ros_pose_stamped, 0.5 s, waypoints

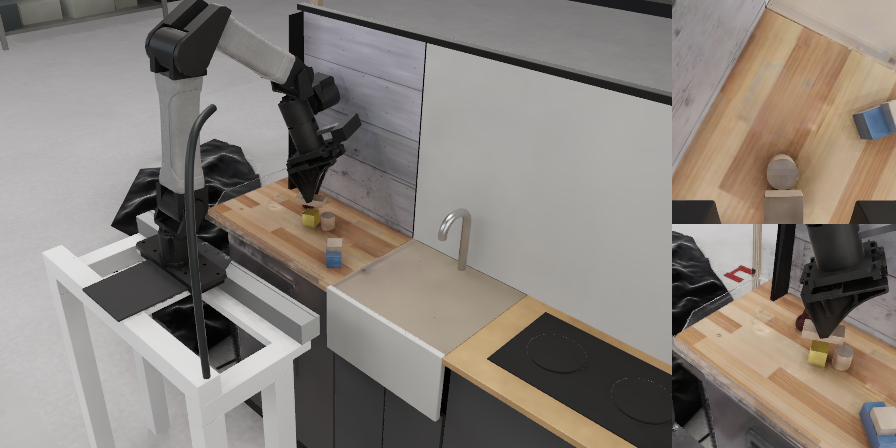R 298 -21 70, 15 -38 -91, -89 -45 4, 24. Camera -515 -940 714, 60 62 -50, 72 -69 0
pose: {position: {x: 0.2980, y: -0.0210, z: 0.0701}, orientation: {x: 0.834, y: -0.511, z: 0.166, w: 0.124}}
gripper: {position: 0.0242}

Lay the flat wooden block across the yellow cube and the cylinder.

pose: {position: {x: 0.3035, y: -0.0320, z: 0.0513}, orientation: {x: 0.831, y: -0.517, z: 0.170, w: 0.117}}
gripper: {position: 0.0000}
